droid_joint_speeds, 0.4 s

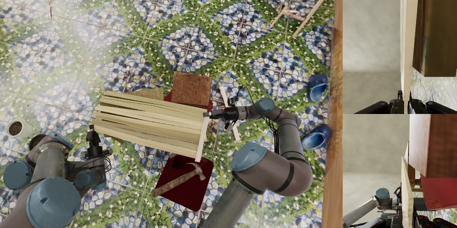R joints 84 -24 60 -37 -33 -269, 595 -157 20, -46 89 0, 0 0 -100, 16. L joints -16 -49 152 -104 -53 -269, 287 387 11, 80 61 -1, -1 -1 -100, 7. Camera 286 -87 959, 25 11 -96, 40 -92 0

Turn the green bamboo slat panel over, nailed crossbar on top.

[0.00, 0.02, -0.01, -0.01, 0.00, 0.00, 1.00, 0.00, 0.05, 0.00, -0.04, -0.01, 0.00, 1.00]
